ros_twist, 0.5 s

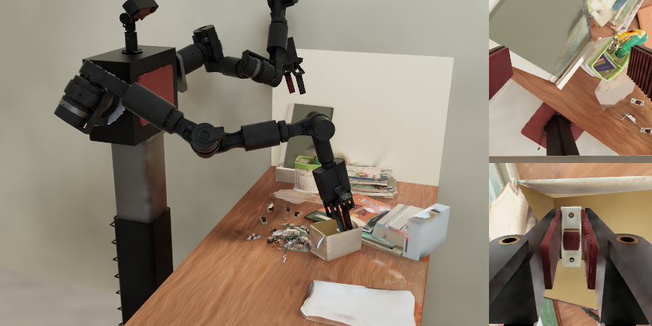R 684 -85 71, 27 14 -95, -61 -74 -28, 15. L 376 463 342, 29 2 -96, 63 -76 17, 86. Camera 938 -1676 860, -32 88 -34, 94 34 0

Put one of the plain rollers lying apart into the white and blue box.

right_twist: {linear: {x: -0.001, y: 0.000, z: -0.054}, angular: {x: 0.00, y: 0.00, z: 0.00}}
right_gripper: {position: 0.010}
left_twist: {linear: {x: 0.000, y: 0.000, z: 0.000}, angular: {x: 0.00, y: 0.00, z: 0.00}}
left_gripper: {position: 0.086}
